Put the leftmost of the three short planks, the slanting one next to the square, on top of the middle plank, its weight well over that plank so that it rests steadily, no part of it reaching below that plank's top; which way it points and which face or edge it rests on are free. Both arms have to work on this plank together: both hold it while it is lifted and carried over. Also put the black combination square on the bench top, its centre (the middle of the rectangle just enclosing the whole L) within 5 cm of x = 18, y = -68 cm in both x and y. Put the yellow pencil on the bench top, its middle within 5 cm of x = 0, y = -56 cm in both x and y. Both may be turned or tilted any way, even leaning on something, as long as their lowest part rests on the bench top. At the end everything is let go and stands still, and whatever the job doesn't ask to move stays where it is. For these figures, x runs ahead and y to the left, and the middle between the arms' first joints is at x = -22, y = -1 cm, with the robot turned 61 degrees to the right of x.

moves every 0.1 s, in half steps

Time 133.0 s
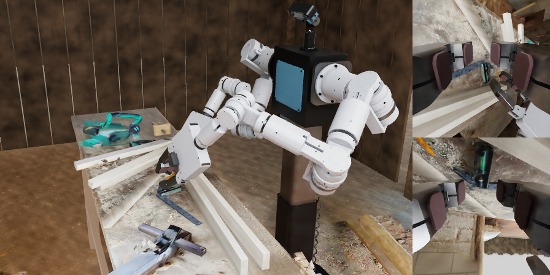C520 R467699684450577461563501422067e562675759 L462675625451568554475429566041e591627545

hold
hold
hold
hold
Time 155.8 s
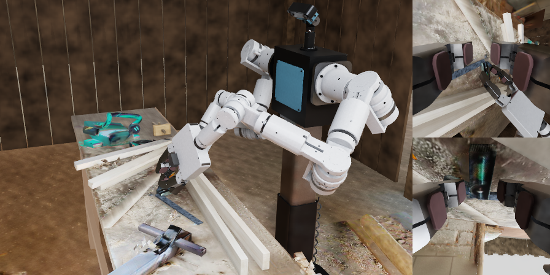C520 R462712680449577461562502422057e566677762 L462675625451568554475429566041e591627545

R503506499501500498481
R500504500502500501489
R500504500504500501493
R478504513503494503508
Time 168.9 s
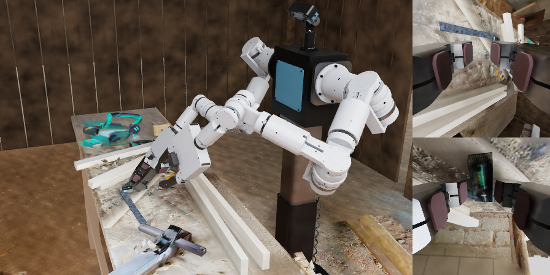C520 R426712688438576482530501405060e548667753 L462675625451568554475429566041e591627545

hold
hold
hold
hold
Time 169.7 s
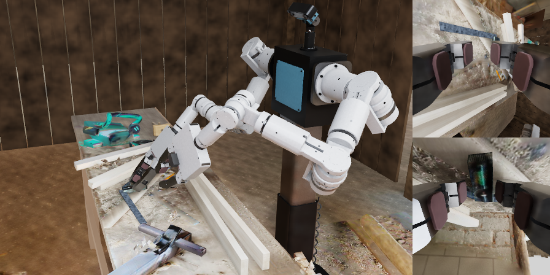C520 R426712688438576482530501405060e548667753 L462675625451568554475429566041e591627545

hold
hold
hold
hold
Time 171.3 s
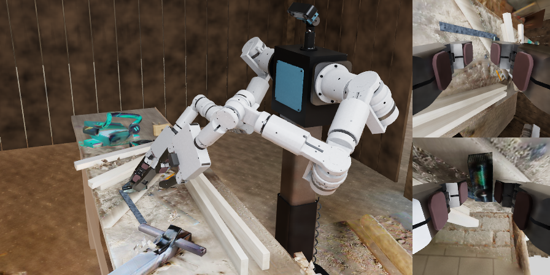C520 R426712688438576482530501405057e548667753 L462675625451568554475429566041e591627545

hold
hold
hold
hold
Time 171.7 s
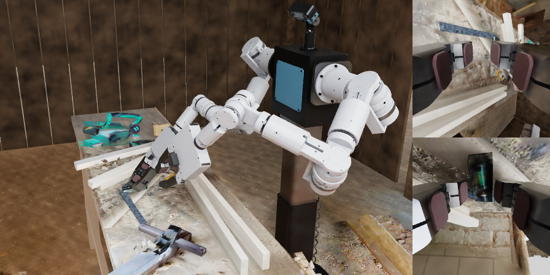C520 R426712688438576482530501405057e548667753 L462675625451568554475429566041e591627545

R501504498
R501508498
R501508498500500500493
R500506500500500500495
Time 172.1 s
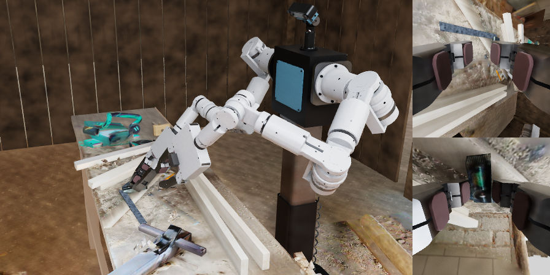C520 R427713688438576482530502405051e549667754 L462675625451568554475429566041e591627545

R500504500500500500496
R500502500500500500492
R500502500500500500507
hold
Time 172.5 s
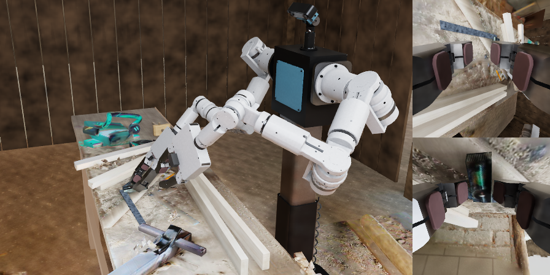C520 R427713688438576482530502405045e549667754 L462675625451568554475429566041e591627545

R498500495
R496500488e487496500
R500500500
R500500500
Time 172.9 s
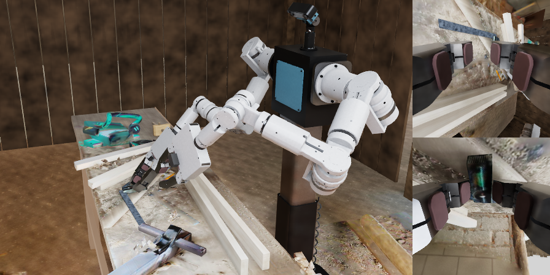C520 R427713687438576482530502405044e548667754 L462675625451568554475429566041e591627545

R501508496501500498505
hold
R503500510
R504500508
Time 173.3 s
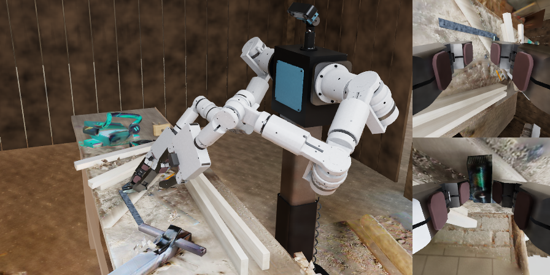C520 R427713687438576482530502405045e548667754 L462675625451568554475429566041e591627545

R501502503
hold
hold
R501498503500500500508
R501494503500500500508
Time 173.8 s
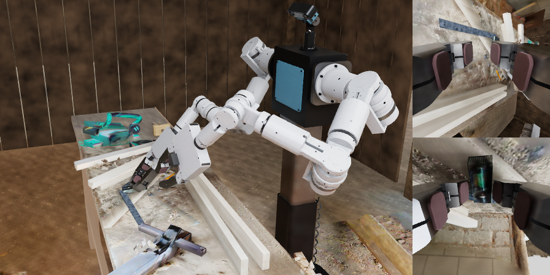C520 R427713688438576482530502405051e548668754 L462675625451568554475429566041e591627545

R500494500
R498494499
R500496500500500500491
R500498500500500500491
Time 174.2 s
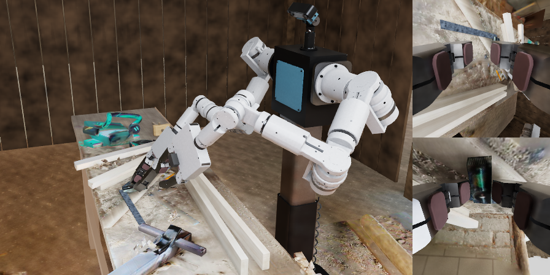C520 R427713688438576482530502405043e548667754 L462675625451568554475429566041e591627545

R494498498500500500507
R489498496
R483498494500500500506
R479498493
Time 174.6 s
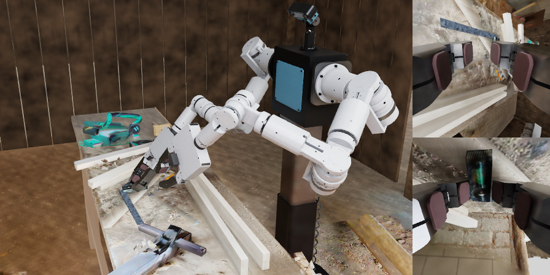C520 R425713687438577482531502405042e546666753 L462675625451568554475429566041e591627545

R483500488
R484500486
R488500481
R490498480
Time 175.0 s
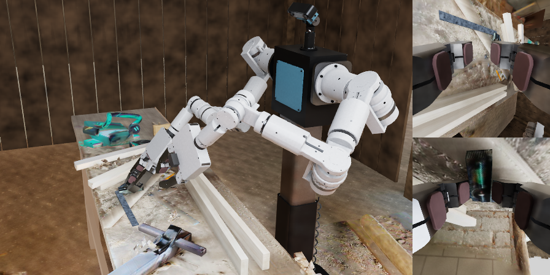C520 R421713684438577482530502405041e543664752 L462675625451568554475429566041e591627545

R493498478
R494500476
R494500476
R493498478
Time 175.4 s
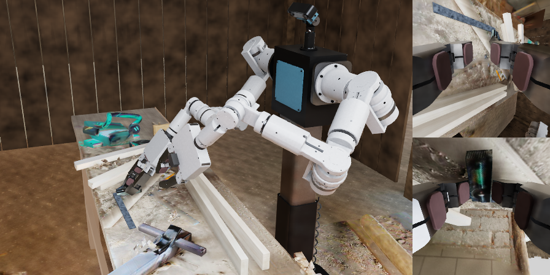C520 R420713679438577482530502405041e540661751 L462675625451568554475429566041e591627545

R493498478
R493498478
R493498478
R493498478
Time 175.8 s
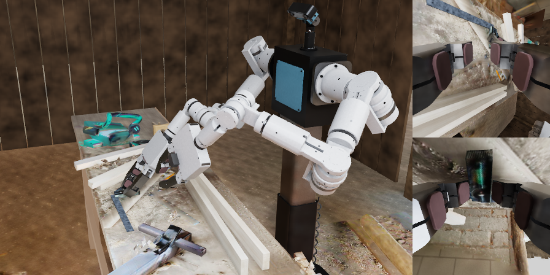C520 R419713675438577482530502405041e537658750 L462675625451568554475429566041e591627545

R495498490
hold
hold
hold
R500498500500500500518
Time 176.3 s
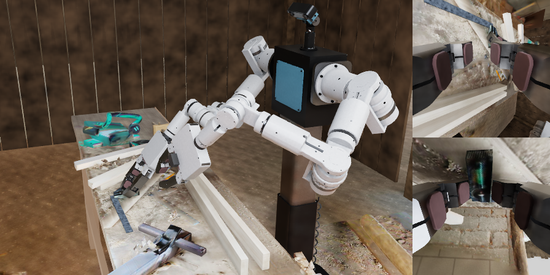C520 R419713674438577482530502405047e536658749 L462675625451568554475429566041e591627545

R500496500500500500518
R516464503499496502510
R531432509499492504500
R543446528500490500500
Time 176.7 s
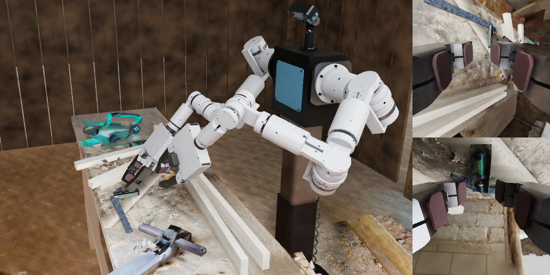C520 R423704675438576479534502406061e537659750 L462675625451568554475429566041e591627545

R549474547502490494500
R561482562505488491495
R566476570505486491495e535516502
R566474570505486491500e532510494
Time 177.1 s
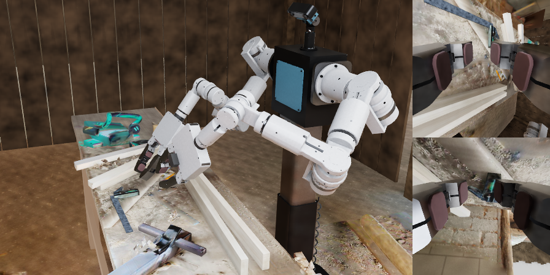C520 R436699689445580477544505410057e542663752 L462675625451568554475429566041e591627545

R571482568507484487500
R559486561509480486494
R549490554509480486495
R542502549512472483500e478470484
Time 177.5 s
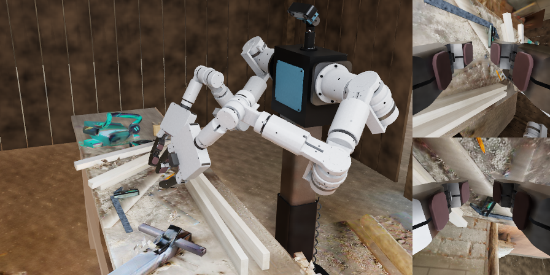C520 R449698702458588476559506419052e541662751 L462675625451568554475429566041e591627545

R536508543516466478500e469458478
R530514540520464475493
R515508522509478486500
R501496504501496498508
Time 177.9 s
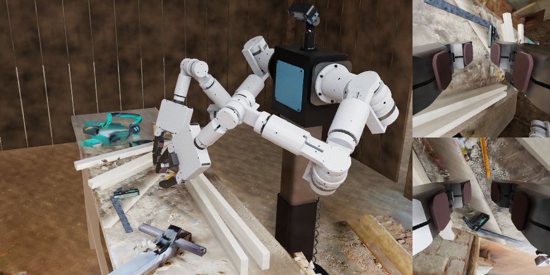C520 R454699709474594478574505432044e534654748 L462675625451568554475429566041e591627545

R500498500
hold
hold
hold
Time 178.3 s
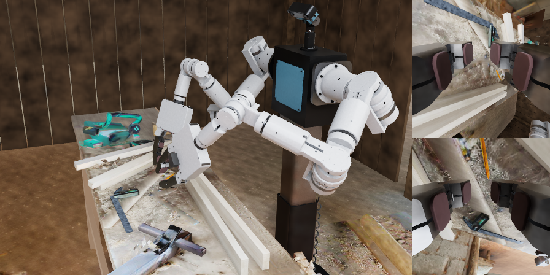C520 R454699709474594478574505433045e534654748 L462675625451568554475429566041e591627545

hold
hold
hold
hold
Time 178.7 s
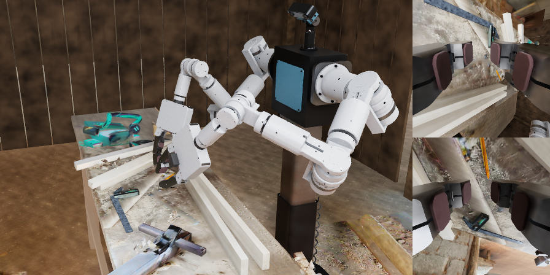C520 R454699709474594478574505433045e534654748 L462675625451568554475429566041e591627545

hold
hold
hold
hold
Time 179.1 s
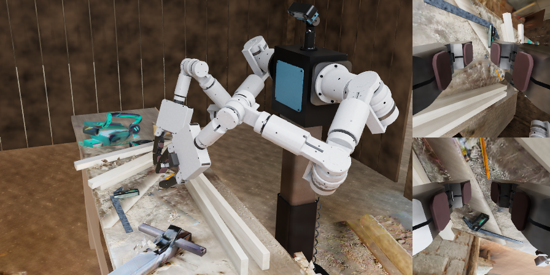C520 R454699709474594478574505433045e534654748 L462675625451568554475429566041e591627545

hold
hold
hold
R498500499500500500505
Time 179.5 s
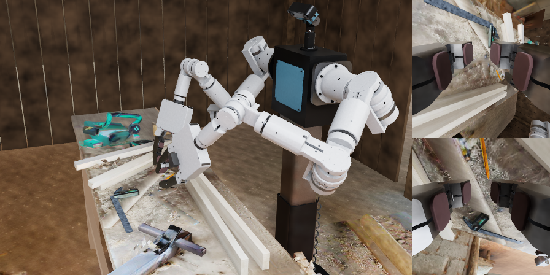C520 R454699709474594478574505433045e534654748 L462675625451568554475429566041e591627545

hold
hold
hold
hold
